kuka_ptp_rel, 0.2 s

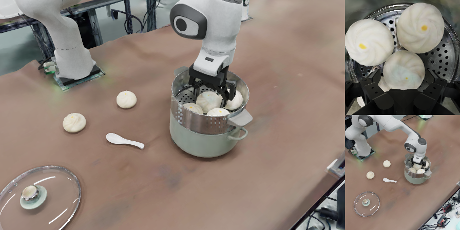R joints 14 27 8 -102 -5 129 46, 607 239 164, -1 0 -100, -92 -40 1, 85. Camera 1017 -219 718, -55 42 -72, 59 80 1

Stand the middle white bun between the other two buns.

PTP_REL {A1 0.01, A2 0.11, A3 0.00, A4 0.00, A5 -0.02, A6 0.11, A7 0.02}
GRIP(84.8)
